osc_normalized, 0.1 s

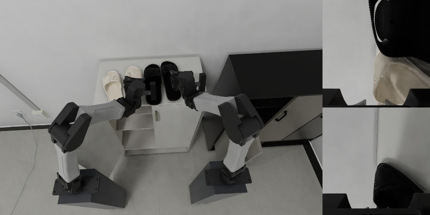R 485 -119 70, 93 8 -36, -36 -4 -93, 32. L 470 110 64, 95 5 -30, -31 0 -95, 33. Camera -136 -44 827, 50 -2 -87, -5 -100 -1

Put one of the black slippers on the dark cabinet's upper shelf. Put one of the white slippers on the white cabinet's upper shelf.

[-0.004, -0.002, 0.002, 0.003, 0.003, 0.000, 0.13, 0.000, 0.000, 0.000, 0.000, 0.000, 0.000, 0.11]
